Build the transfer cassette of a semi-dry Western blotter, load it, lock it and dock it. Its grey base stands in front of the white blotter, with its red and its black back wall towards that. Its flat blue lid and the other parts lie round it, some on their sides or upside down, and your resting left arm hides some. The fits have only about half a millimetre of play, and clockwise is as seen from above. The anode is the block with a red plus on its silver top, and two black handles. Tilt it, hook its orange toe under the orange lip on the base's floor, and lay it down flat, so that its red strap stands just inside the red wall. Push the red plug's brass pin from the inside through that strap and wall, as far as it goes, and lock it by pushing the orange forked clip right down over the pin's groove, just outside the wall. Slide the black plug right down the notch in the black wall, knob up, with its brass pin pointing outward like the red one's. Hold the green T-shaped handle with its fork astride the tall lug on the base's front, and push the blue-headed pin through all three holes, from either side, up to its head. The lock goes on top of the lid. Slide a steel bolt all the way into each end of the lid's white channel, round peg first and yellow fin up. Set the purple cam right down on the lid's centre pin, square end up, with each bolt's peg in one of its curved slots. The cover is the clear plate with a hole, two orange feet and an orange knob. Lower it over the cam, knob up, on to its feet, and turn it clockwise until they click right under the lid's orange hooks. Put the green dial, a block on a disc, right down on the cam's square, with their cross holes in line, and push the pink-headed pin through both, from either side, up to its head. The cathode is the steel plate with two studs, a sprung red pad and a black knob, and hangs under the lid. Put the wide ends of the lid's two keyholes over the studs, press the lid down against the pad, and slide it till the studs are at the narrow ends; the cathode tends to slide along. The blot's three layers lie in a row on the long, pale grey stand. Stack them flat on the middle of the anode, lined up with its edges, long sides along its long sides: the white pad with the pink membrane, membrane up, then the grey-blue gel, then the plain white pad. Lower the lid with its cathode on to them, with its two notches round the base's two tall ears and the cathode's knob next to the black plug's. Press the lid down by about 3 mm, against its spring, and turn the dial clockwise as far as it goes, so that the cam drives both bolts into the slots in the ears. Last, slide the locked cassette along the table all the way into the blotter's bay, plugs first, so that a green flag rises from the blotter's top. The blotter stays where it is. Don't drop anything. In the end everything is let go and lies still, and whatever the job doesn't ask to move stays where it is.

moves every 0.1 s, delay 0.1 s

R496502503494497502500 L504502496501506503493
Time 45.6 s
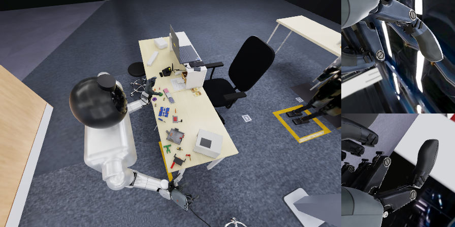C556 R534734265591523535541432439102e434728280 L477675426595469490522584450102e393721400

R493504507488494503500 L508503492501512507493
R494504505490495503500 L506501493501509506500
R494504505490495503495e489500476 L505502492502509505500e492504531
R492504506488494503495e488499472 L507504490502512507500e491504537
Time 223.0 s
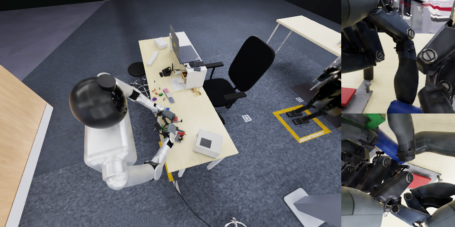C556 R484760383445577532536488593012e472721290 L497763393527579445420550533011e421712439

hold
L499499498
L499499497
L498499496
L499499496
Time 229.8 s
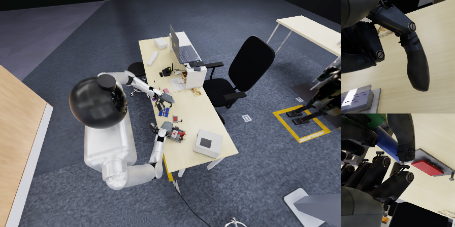C556 R485766383503599510529489595012e472721290 L492755437510599487401512509044e408695469

R498505500496499492493e491503503 L499497516504495503505
R495503500499500496493 L499498516504495503500e495499502
R494502500 L498498516505495503500e496500502
R495502500 L497499515504495503500
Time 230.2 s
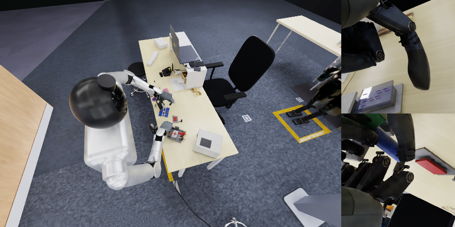C556 R486767383513599507528490596012e470721291 L491755443506600493400506504046e407694470

R495502500 L496500516504495504500
R495502500 L497499516505495504500
R496502500 L500497510503497501500
R497501500499499501533 L500497511503497501509
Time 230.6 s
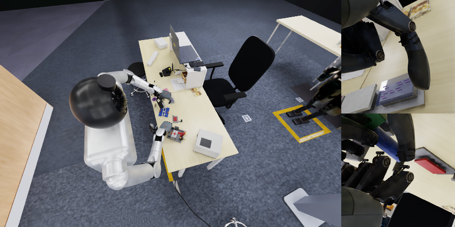C556 R485767383513599507528489596012e470721291 L489755449500600500400500497046e407693471

R498501499499499501533 L498498514504496503509
R498501499500500500518e494502500 L498498516504495503507
R501500500500500500505e494502500 L499498516504495503505
L498498516505495503505
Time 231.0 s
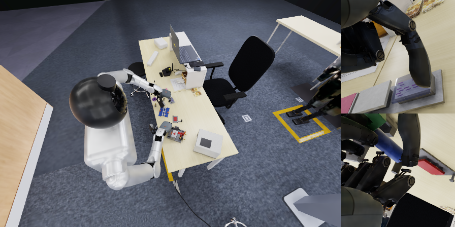C556 R484767383513599507527490596031e469722291 L488755453496600505400496492051e407692472

L498498517505495503505
L498498517504495503505
L498498517505495503505
L498498517505495503500
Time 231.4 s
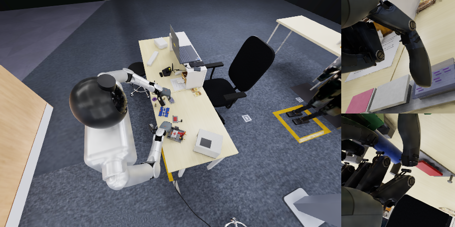C556 R484767383512599507527490596031e469722291 L487755459490599512401492485052e407691472

L498498516504495504509
L498498517505495504509
L498498517505495503506e499503498
L498498516504495503500e499504498
